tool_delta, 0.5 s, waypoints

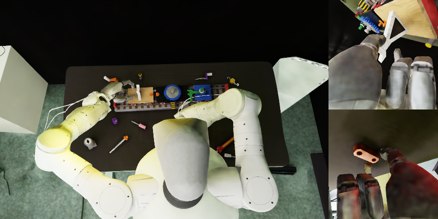R 26 1288 208, 9 99 -14, 86 0 51, 30, tips -32 -77 199, -29 -113 199, -15 -76 99, 4 -80 92, 22 -87 79. L -176 1171 492, 76 65 6, -8 -1 100, 30, tips -35 85 195, -33 122 194, -12 79 97, 5 80 91, 24 86 80. Camera 1301, -1 95 32, 100 1 0

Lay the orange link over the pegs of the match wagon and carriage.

R517499501500500500499i500500500m500500500 L500500500500500500502t500500500i500499500m500500500
